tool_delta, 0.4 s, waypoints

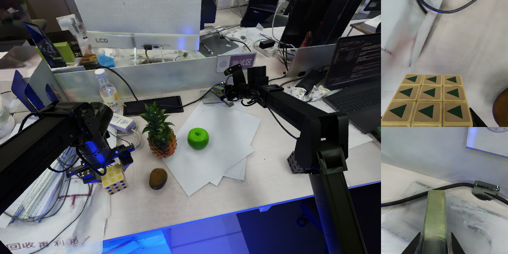R 152 529 663, -47 51 72, 84 2 54, 22. L -228 516 261, 0 100 0, 88 0 47, 56. Camera 603, 0 76 65, 100 0 0

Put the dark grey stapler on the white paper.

R517500490498503498486 L500500500501500500489
